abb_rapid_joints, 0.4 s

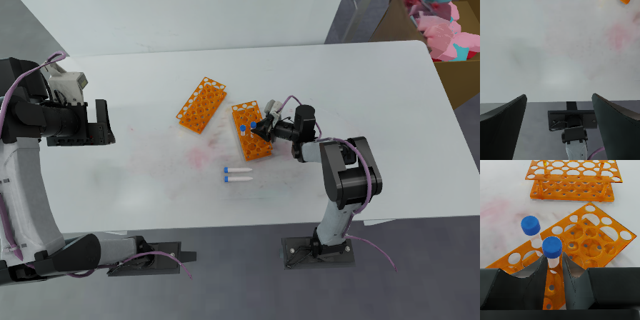R joints 7 113 48 45 -56 -16, 418 -94 80, 42 89 -19, 90 -43 -1, 18. L joints 10 86 111 -87 4 11, 280 326 314, 48 1 -88, -2 -100 -2, 87. Camera -5 -40 852, 36 0 -93, -4 -100 -2
T_ROB_R: MoveAbsJ [6.8,113.2,48.4,45.2,-56.2,-15.6], vmax, fine, tool0;
T_ROB_R: g_MoveTo 18.4;
T_ROB_L: MoveAbsJ [10.3,86.2,111.1,-86.7,4.4,10.7], vmax, fine, tool0;
T_ROB_L: g_MoveTo 87.0;

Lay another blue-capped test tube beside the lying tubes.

T_ROB_R: MoveAbsJ [7.1,112.4,47.9,44.7,-55.9,-15.6], vmax, fine, tool0;
T_ROB_R: g_MoveTo 0.0;
